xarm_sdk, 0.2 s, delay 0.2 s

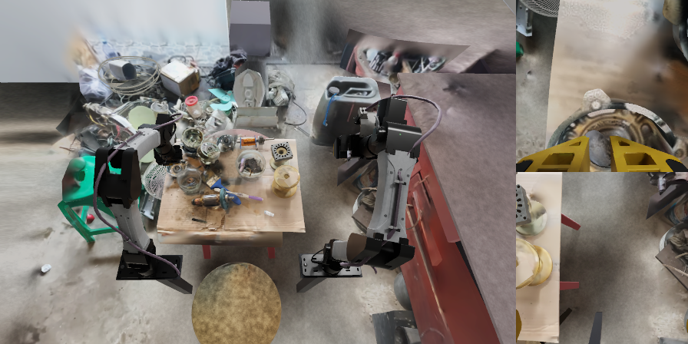R 273 -350 322, 48 1 -88, 1 -100 -1, 94. L 403 277 43, 16 1 -99, 18 -98 2, 10. Camera -184 -35 988, 50 -3 -87, -1 -100 2
right.set_servo_cartesian([272.5, -349.8, 322.3, -179.4, -28.9, 0.4])
right.set_gripper_position(849)
left.set_servo_cartesian([403.1, 277.4, 43.3, 178.8, -9.3, 10.3])
left.set_gripper_position(87)

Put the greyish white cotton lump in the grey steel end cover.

right.set_servo_cartesian([272.5, -349.7, 322.4, -179.3, -29.0, 0.3])
right.set_gripper_position(850)
left.set_servo_cartesian([403.5, 277.3, 41.9, 178.8, -9.3, 10.3])
left.set_gripper_position(184)
